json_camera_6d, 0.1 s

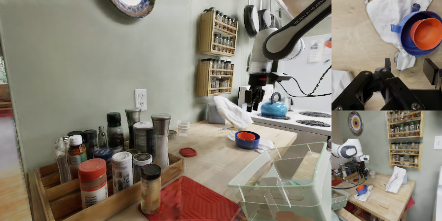R 413 -5 767, -5 97 25, -81 11 -57, 53. Camera 310, 1 -98 -19
{"arm": {"position": [0.413, -0.005, 0.767], "rotation": [0.582, 0.230, -0.780, -0.812, 0.107, -0.574], "gripper": 0.053}}

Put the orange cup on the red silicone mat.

{"arm": {"position": [0.405, 0.022, 0.768], "rotation": [0.621, 0.193, -0.760, -0.776, 0.019, -0.630], "gripper": 0.022}}
